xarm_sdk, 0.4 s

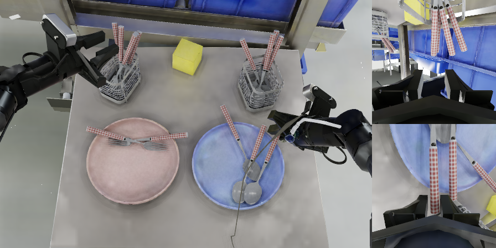R 382 -233 45, 37 38 -85, 27 83 49, 18. L 509 158 195, 67 -71 -23, 73 68 0, 32. Camera -2 8 860, 44 -3 -90, 1 -100 3
right.set_servo_cartesian([381.6, -232.6, 45.2, 149.7, 11.7, 155.0])
right.set_gripper_position(182)
left.set_servo_cartesian([508.6, 157.8, 195.2, 178.8, 76.9, 132.0])
left.set_gripper_position(326)

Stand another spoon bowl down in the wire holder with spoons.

right.set_servo_cartesian([380.6, -231.3, 51.5, 150.0, 13.0, 155.1])
right.set_gripper_position(0)
left.set_servo_cartesian([467.7, 173.3, 219.6, 208.9, 72.3, 159.6])
left.set_gripper_position(328)
